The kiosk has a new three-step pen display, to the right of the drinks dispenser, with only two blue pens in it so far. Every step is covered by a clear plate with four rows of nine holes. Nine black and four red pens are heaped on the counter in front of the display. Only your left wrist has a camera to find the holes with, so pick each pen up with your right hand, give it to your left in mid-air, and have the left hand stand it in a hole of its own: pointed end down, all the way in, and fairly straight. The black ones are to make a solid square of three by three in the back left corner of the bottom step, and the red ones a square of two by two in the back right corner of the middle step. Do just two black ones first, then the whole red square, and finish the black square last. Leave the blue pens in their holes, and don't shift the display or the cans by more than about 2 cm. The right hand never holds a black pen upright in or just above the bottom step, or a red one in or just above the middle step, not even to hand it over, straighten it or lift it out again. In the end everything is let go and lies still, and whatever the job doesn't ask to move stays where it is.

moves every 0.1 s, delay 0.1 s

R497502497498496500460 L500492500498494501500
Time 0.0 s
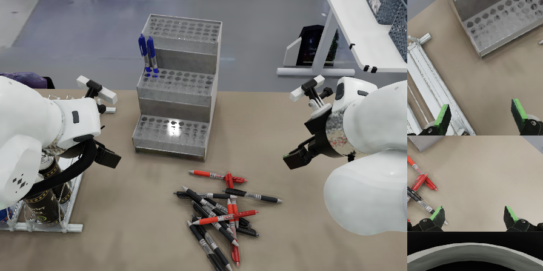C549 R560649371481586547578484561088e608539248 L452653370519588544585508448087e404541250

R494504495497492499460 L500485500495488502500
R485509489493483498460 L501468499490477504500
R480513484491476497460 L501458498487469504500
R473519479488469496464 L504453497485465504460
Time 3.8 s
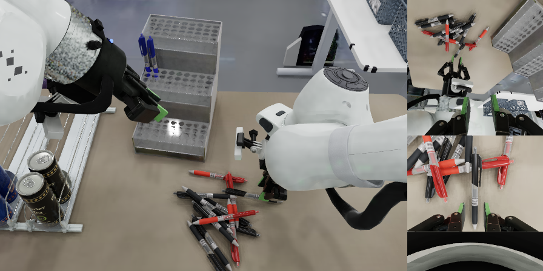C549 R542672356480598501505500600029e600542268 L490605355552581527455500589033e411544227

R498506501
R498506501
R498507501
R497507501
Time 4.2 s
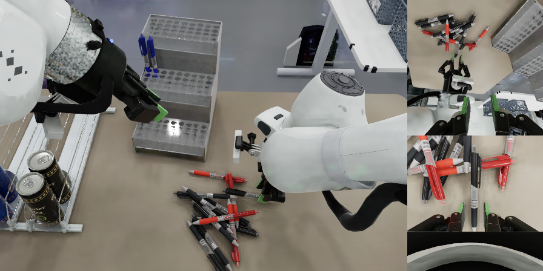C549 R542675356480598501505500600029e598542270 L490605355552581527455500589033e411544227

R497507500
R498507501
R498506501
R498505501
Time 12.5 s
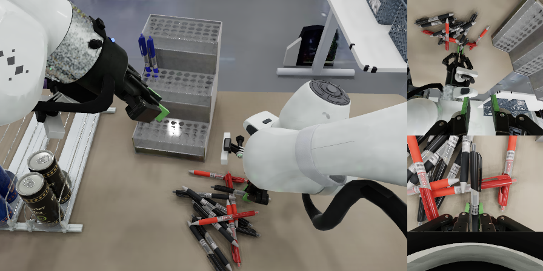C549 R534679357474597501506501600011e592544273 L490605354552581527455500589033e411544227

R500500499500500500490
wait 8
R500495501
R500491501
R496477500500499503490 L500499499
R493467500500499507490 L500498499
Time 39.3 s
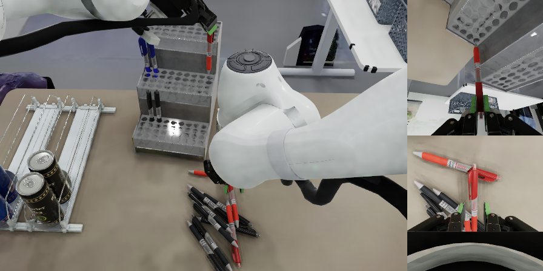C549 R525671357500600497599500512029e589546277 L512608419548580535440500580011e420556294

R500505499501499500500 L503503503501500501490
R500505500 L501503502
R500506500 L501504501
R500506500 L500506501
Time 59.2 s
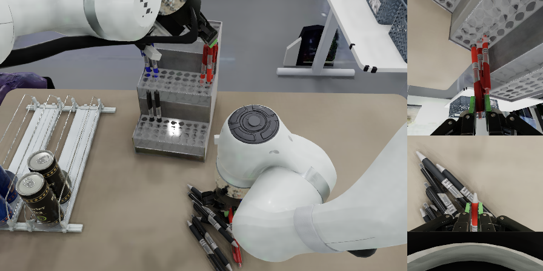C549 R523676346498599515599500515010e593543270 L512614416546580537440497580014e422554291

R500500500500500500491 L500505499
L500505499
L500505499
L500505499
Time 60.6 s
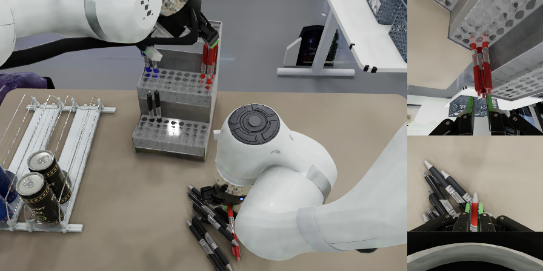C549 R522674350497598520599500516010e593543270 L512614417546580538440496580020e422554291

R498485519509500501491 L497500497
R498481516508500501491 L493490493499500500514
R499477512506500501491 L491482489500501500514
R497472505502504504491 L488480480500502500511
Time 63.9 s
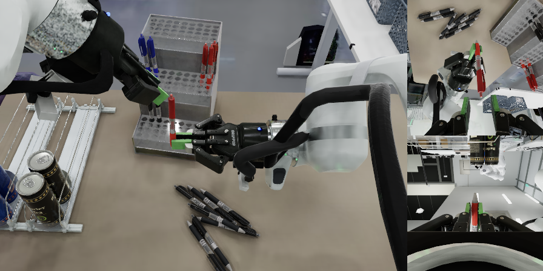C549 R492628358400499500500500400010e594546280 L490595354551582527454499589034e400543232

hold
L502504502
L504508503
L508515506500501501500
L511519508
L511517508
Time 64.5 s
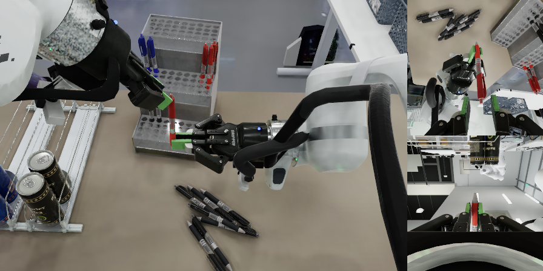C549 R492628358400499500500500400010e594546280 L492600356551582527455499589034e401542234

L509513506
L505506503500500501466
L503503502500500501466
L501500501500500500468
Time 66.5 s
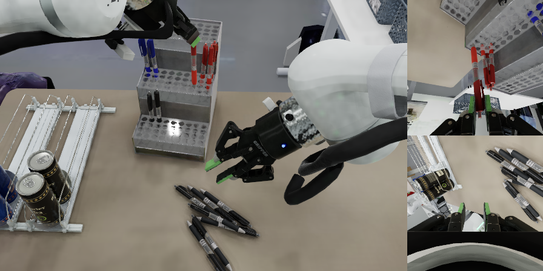C549 R512642347429570490570567477029e603540260 L503605406548580536441500581015e417547278

R515526489522465475500 L508507526
R516527491518463474500 L505504515
R514529491515463474500 L503502507
R514531491511461474500
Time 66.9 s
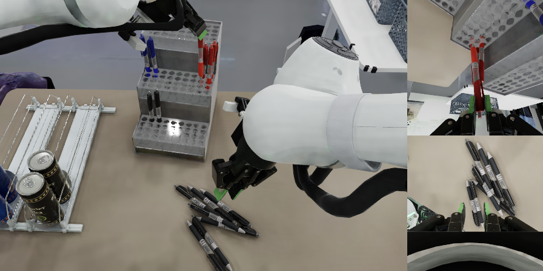C549 R519654341467594488585535540029e600540261 L506608415548580536441500581015e420551287

R514530492508460474500
R512528495504469478500
R507525496503478484500
R505517499501488492500
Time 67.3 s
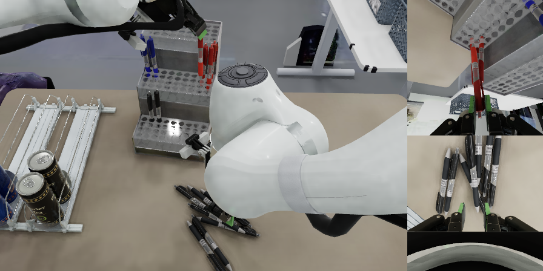C549 R525667337507599491558504581029e593543268 L506608415548580535441500581015e420551287

R502509500501496497500
R501502503
R501501502
hold
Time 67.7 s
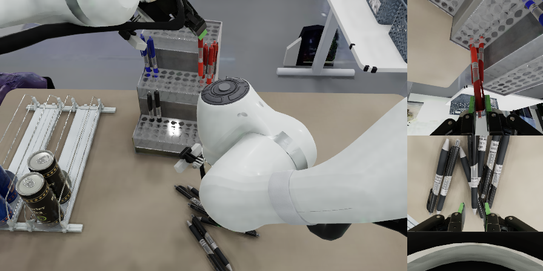C549 R525670337512599492553500585029e591544270 L506608415548581535441500581015e420552287

hold
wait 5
R499502500 L501500502
R499503500 L501500503501500501490
R500505501499501500500 L502501504502500502490
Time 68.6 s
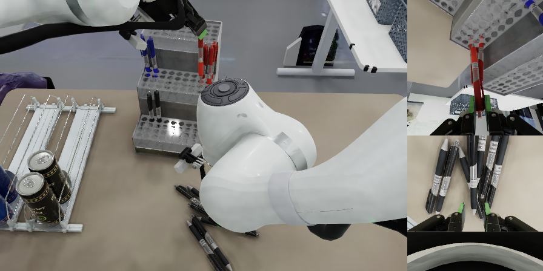C549 R525671337512599492553500585029e591544271 L506608415547581536441499581015e420552288

R500506501 L502502504502500502490
R499505501 L502502503
R499505499 L500503503
R500505499 L500504501501500500490
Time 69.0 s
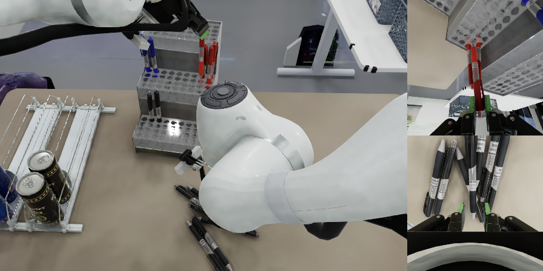C549 R526673337512599492553501585029e590544272 L507609417546581537441497581015e421553289

R501506499 L501504501
R501506499 L501506500
R501506499 L500506500
R501505500 L499506500
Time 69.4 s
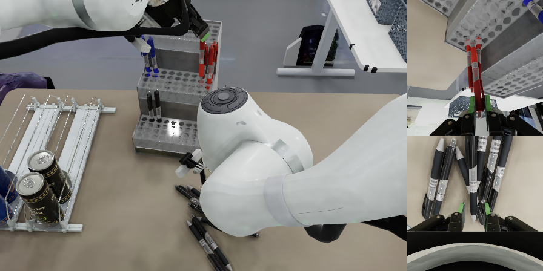C549 R526675337512599491553501585029e589545273 L507611417545581537441496581015e421553289

R500504500 L500506500
R500503500 L500507500
R500502500 L500506500
R500501500500500500472 L500505500
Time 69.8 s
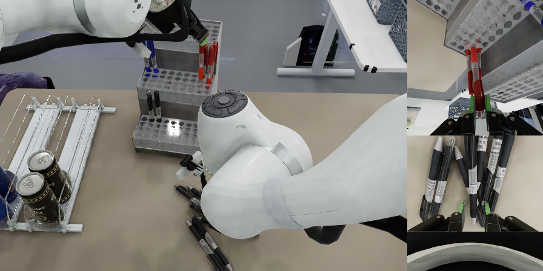C549 R526677337512599491553501585029e589545274 L507614417545581537441496581015e421553289

R500500500500500500472 L501504500
R500500500500500500475 L501504500
R500500500500500500486 L501502500
R500500500500500500491
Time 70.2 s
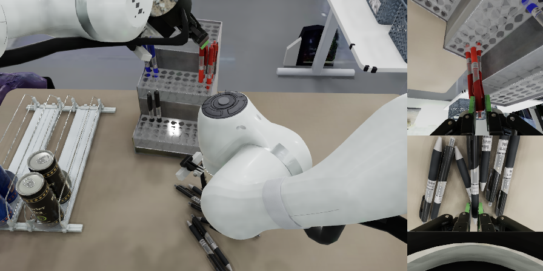C549 R526677337512599491553501585010e589545274 L507615417545581537441496580015e422553290

R500500500500500500491
R500500500500500500491
hold
hold
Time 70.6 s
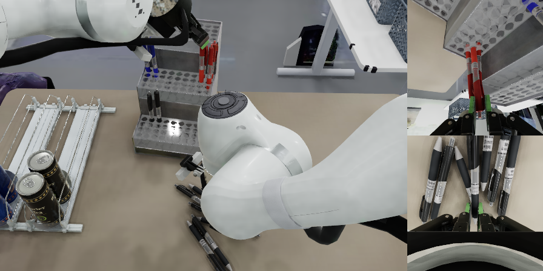C549 R526677337512599491553501585010e589545274 L507615417545581537441496581015e422553290

hold
hold
hold
R500495500 L500500500500500500514
R500490500 L499500500500500500506
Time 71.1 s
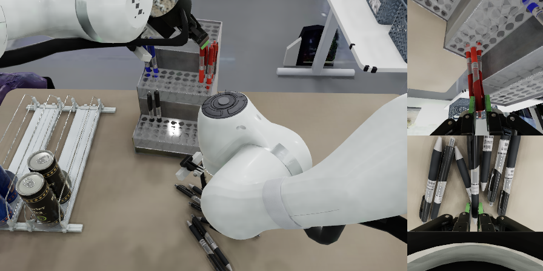C549 R526677337512599492553501585010e589545273 L507615417546581538441496581015e421553290

R497478502500498505491 L499500500500500500506
R493470503500497510491
R489467506501494519491 L500497499
R484470507502492525491 L498495499
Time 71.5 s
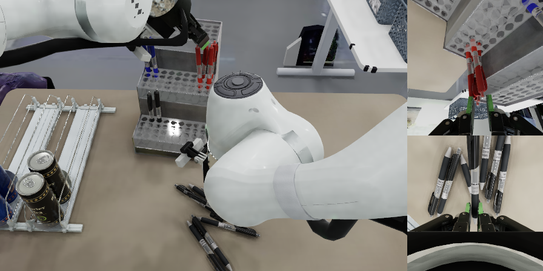C549 R523667339501600493550505587010e593543268 L507615417546581538441496581021e421553289

R484475509503492527491 L494486493500500500513
R483476509503492527491 L491480487500500500513
R482478508503492526491 L488479470499502500510
R482478508504493525491 L487484458499503500500
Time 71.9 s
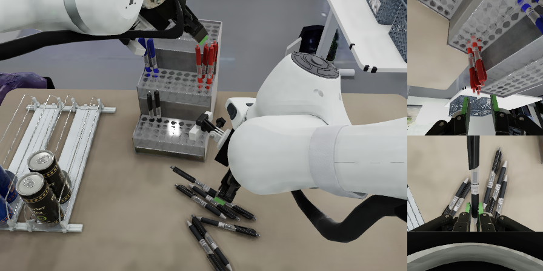C549 R516656343465594496534517592010e599540260 L505608413546580538441496581033e419550284

R482479508505494525491 L485488448499504500500
R483480508505494525491 L485489445499504500500
R483480509506494526491 L486490443498504500500
R482479510506495527491 L486490444499504500500
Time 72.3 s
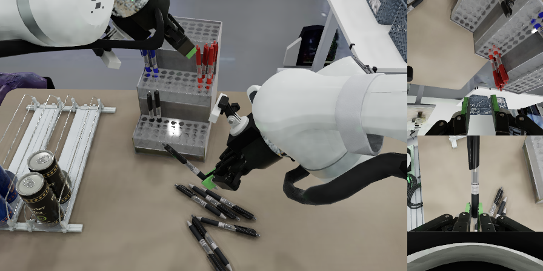C549 R509647347434575497518519596010e602540260 L499603391548581534446497584033e413543265

R480479512508495528491 L486490444499504499500
R480479513509495529491 L486490444498504499500
R478477515510497532491 L486490447498504500500
R478477515511498534491 L487490450499504500500
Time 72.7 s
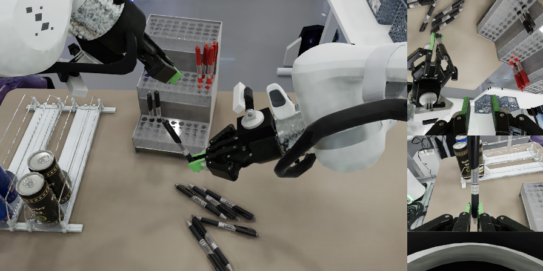C549 R500637352410543498504513599010e601541265 L494598368550581529451499587033e406541244

R481482514509499530491 L491494465499503499500
R484486512508499525491 L494497478
R490490508505499515491 L498499493
R496495504502500506491 L500499498
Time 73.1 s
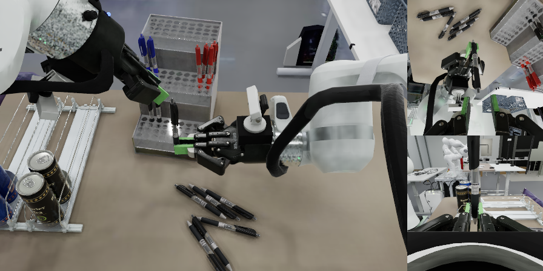C549 R493631356400504499499501600010e596544276 L490596355552581527454500589033e401543232

R500495502
R500496501
hold
hold
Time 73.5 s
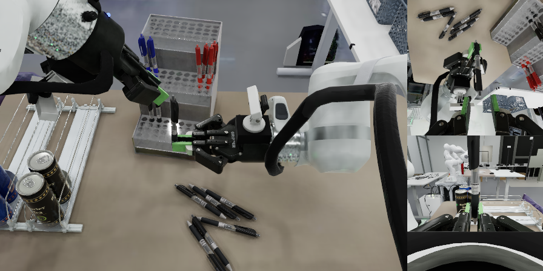C549 R492630357400502498498500600010e595545278 L490595354552581527454500589033e401543232

hold
hold
hold
hold
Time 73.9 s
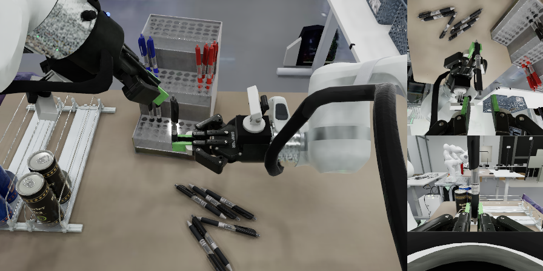C549 R492629357400501499499500600010e595545278 L490595354552581527454500589033e400543232

L502504501
L504508503500501501500
L509515506
L512519509500500502500
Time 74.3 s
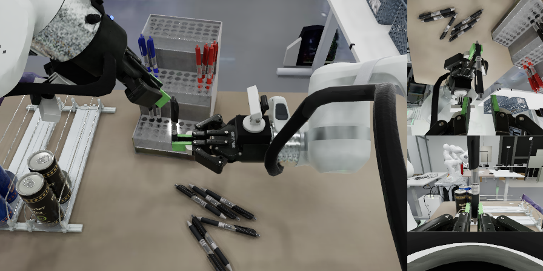C549 R492629357400501499499500600010e595545278 L492598355552582526455500589033e401543233

L511519508
L509515507
L505508504501500501466
L503505502501500501466
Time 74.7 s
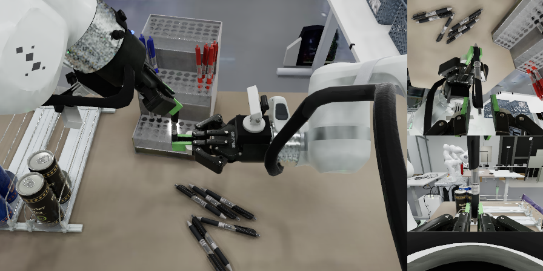C549 R492629357400501499499500600010e595545278 L496605358550583525455500589032e403542239

R500499500 L501501501500499500469
L500500501500499500480
R500498498500500500515 L499499502501500500484
R500497498500500500515 L499498502501500500484
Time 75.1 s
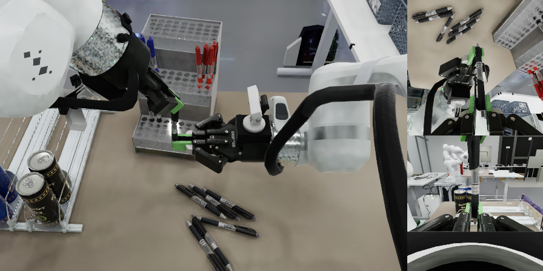C549 R492629358400501499499500600010e595545278 L497605357550583525455500589016e404542239

R504497498500500500515 L499497502501500500484
R509498500500500500505 L499497501
R521501500499500496500 L495502506
R528503498497500493500 L490507511500498500490
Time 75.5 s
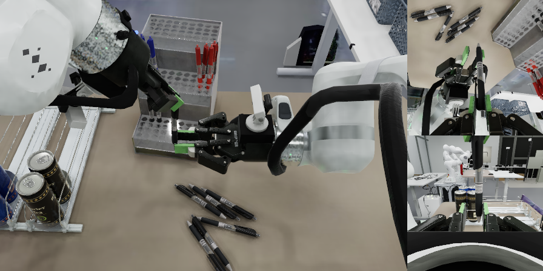C549 R495629357400502499499500600025e596544276 L496604358550583526455499589016e404541240

R531508496493501482500 L480518525500496500490
R528515493491502473500 L475525535501495499490
R524517493490504467500 L470532542501494498490
R522521491489505467500 L469532543502494498490
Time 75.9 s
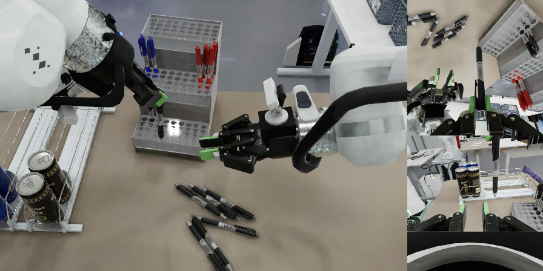C549 R507633356405531500503510599025e602541267 L487613370549582529449500586016e405541246

R522526493490505468500 L472530542502494499490
R522525494491506470500 L475529542501494499490
R521524495493507472500 L490523538501496499490
R520524495494507472500 L501518535
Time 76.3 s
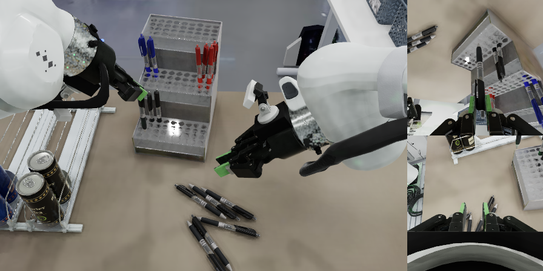C549 R516644352428569499518520596025e604540259 L476626387547581534441500581016e408541258

R520526496495508473500 L511510526
R520525497496508474500 L512507522
R519527497497508475500 L508503512
R519528498498509475500 L504502506
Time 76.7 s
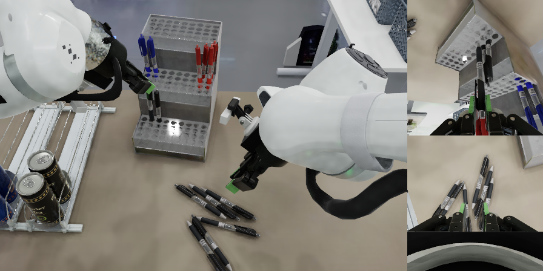C549 R524655349459591499536517592025e602540259 L479631397547581535441500581015e412544269

R518528499499509476500
R517529499500508476500
R513525500500506482500
R508522502501505488500
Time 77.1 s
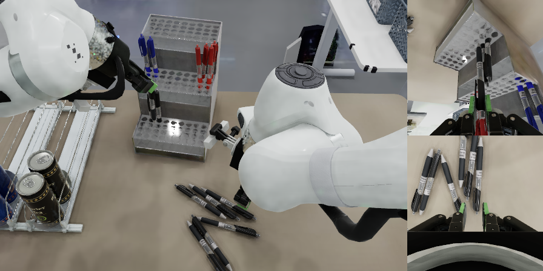C549 R532668347492600499550505586025e597541265 L480631398547581535441500581015e412544271

R504513502501503495500
R501506502
R499501502
hold
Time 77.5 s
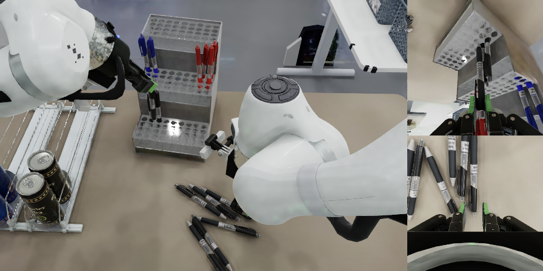C549 R533673347500600500553500585025e595543269 L480631398547581535441499581015e412544271

hold
hold
hold
hold
hold
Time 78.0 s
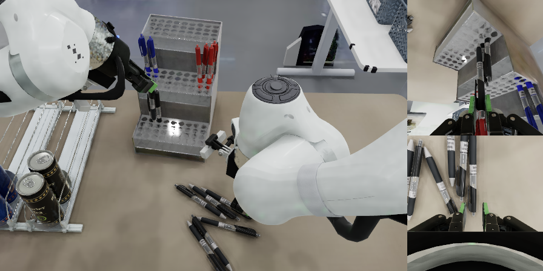C549 R533673347500600500553500585025e595543269 L480631398547581535441499581015e412544271

hold
R496496498500497500500
R493493495500495500500
R481491487500488500500
R472492481500482500500
